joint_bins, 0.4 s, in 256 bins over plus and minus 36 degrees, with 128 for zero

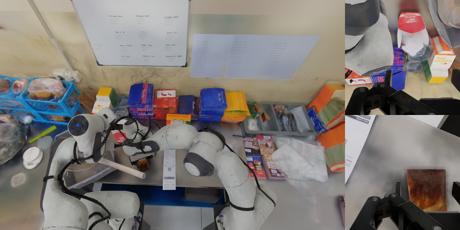R joints 45 45 15 -89 3 112 31, 289 231 32, -38 -17 -91, -40 91 0, 76. L joints 2 -64 7 -161 6 127 4, 352 364 398, 51 3 -86, -1 100 3, 88. Camera -141 23 1230, 57 3 -82, 4 -100 -1

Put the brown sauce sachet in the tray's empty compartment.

128 131 127 128 128 130 128 220 128 128 128 128 128 128 128 255
